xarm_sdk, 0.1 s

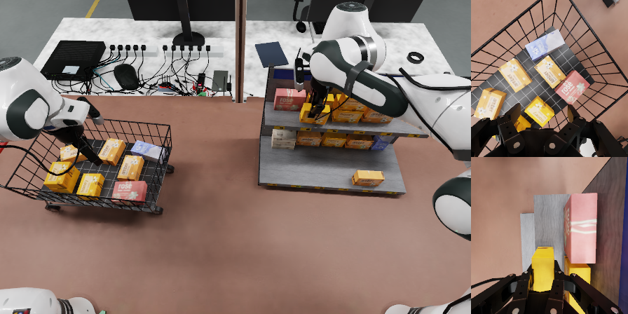R 632 -240 316, -2 5 -100, 100 -5 -2, 34. L 448 469 291, -1 -11 -99, -71 -69 9, 89. Camera -6 10 1011, 54 1 -84, 2 -100 0
right.set_servo_cartesian([631.6, -240.2, 315.9, -179.0, -2.7, 87.0])
right.set_gripper_position(325)
left.set_servo_cartesian([448.4, 469.3, 290.6, 175.1, -4.0, -45.5])
left.set_gripper_position(850)

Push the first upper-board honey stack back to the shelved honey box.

right.set_servo_cartesian([630.3, -258.0, 319.9, -179.7, -0.1, 86.5])
right.set_gripper_position(0)
left.set_servo_cartesian([453.5, 507.6, 275.2, 174.0, 0.7, -33.9])
